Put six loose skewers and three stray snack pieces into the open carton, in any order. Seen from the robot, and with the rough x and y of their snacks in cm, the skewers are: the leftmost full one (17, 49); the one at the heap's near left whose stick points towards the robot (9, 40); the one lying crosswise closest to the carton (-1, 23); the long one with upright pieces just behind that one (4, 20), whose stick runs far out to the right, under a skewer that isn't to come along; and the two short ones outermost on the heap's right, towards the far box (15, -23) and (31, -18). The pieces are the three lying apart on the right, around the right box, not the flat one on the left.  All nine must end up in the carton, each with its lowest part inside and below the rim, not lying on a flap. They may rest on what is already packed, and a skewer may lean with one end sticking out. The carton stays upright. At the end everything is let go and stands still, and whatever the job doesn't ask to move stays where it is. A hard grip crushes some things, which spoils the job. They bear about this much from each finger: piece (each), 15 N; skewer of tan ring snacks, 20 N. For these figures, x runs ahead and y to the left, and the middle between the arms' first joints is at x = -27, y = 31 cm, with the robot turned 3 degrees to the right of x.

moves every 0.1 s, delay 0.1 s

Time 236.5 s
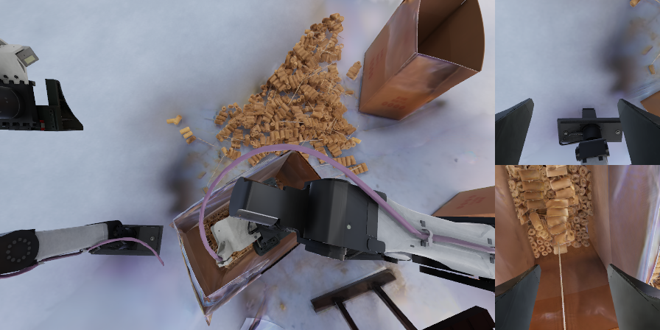C573 R504623260461592499457483589069 L383609309502589545600500496087

R514470487483499516500
R509479487488498510500
R503486489493498507500
R502489493495499505500
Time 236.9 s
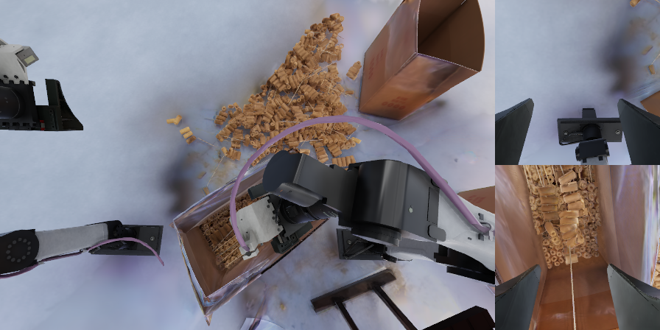C573 R507617259450586488459489591069 L383609309502589545600500496087

R503488495496500505500
R504487496497501505500
R504488497498501504500
R503490498499501503500
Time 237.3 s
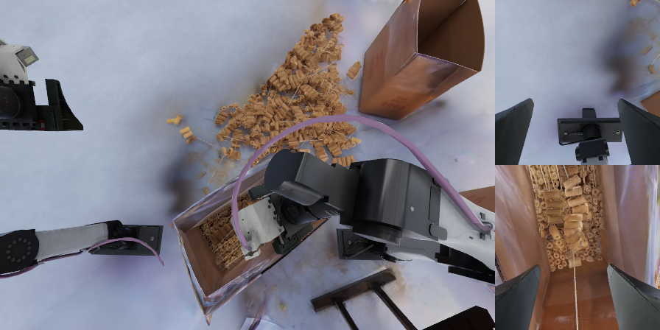C573 R507616257448584485459491591069 L383609309502589545600500496087

R501496499
hold
hold
hold
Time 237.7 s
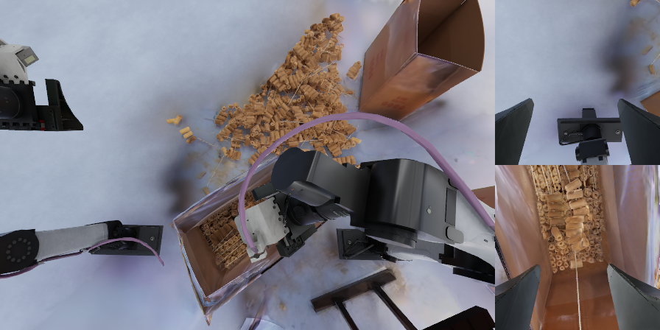C573 R508614257447583484459491591069 L383609309502589545600500496087

hold
hold
hold
hold
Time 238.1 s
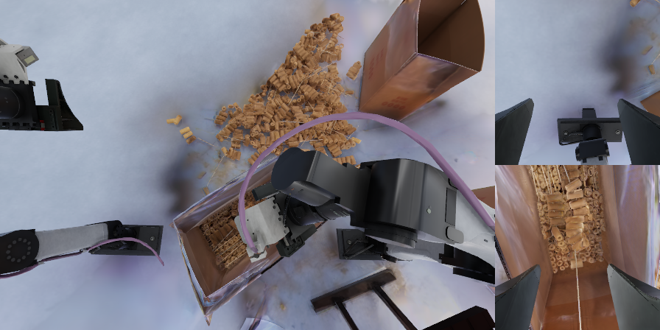C573 R508614257447583484459491591069 L383609309502589545600500496087

hold
hold
hold
hold
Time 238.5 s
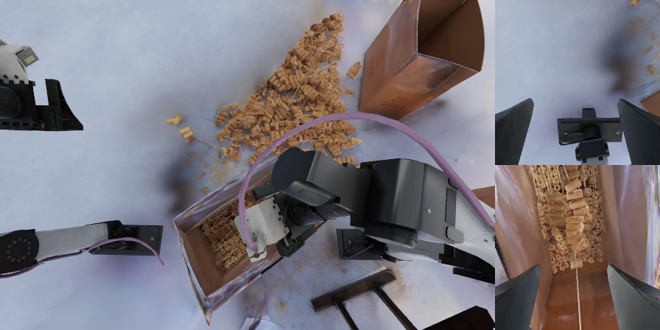C573 R508614257447583484459491591069 L383609309502589545600500496087

hold
hold
hold
hold
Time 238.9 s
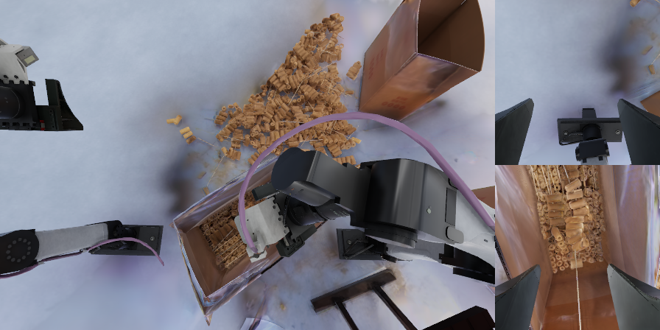C573 R508614257447583484459491591069 L383609309502589545600500496087

done
